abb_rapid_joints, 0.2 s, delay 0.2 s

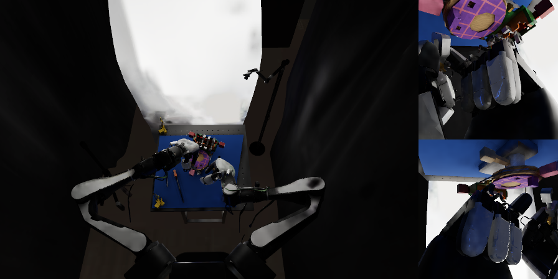R joints -17 -63 20 -78 -79 80, 330 -8 146, 30 91 -29, -88 38 28, 31, tips 47 102 67, 49 45 72, 27 75 4, 40 74 -11, 54 71 -26. L joints -2 -59 43 34 45 11, 372 54 156, -40 -56 -73, 89 -43 -16, 9, tips 31 -92 68, 27 -58 71, 13 -73 13, 26 -76 -3, 41 -77 -15. Camera -139 -24 1206, 53 0 -85, 0 -100 0
T_ROB_R: MoveAbsJ [-16.7,-62.8,20.1,-77.5,-78.8,79.9], vmax, fine, tool0;
T_ROB_R: g_MoveTo 31.1;
T_ROB_R: Set_thumb [46.6,102.1,66.5];
T_ROB_R: Set_index [49.2,44.8,72.4];
T_ROB_R: Set_middle [27.2,74.8,3.5];
T_ROB_R: Set_ring [40.2,74.4,-10.9];
T_ROB_R: Set_little [53.9,71.0,-25.8];
T_ROB_L: MoveAbsJ [-2.1,-59.1,43.0,34.3,44.8,11.0], vmax, fine, tool0;
T_ROB_L: g_MoveTo 8.6;
T_ROB_L: Set_thumb [31.4,-91.7,68.3];
T_ROB_L: Set_index [27.3,-58.4,70.8];
T_ROB_L: Set_middle [13.2,-72.9,13.5];
T_ROB_L: Set_ring [26.3,-76.2,-2.5];
T_ROB_L: Set_little [41.4,-76.9,-14.5];

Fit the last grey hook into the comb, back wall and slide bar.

T_ROB_R: MoveAbsJ [-17.2,-62.9,20.4,-78.3,-78.8,80.2], vmax, fine, tool0;
T_ROB_R: g_MoveTo 27.3;
T_ROB_R: Set_thumb [46.5,102.3,66.6];
T_ROB_R: Set_index [49.2,43.9,72.6];
T_ROB_L: MoveAbsJ [-2.2,-62.9,42.1,36.3,51.9,6.8], vmax, fine, tool0;
T_ROB_L: g_MoveTo 0.0;
T_ROB_L: Set_thumb [31.4,-91.8,68.3];
T_ROB_L: Set_middle [13.2,-72.9,13.4];
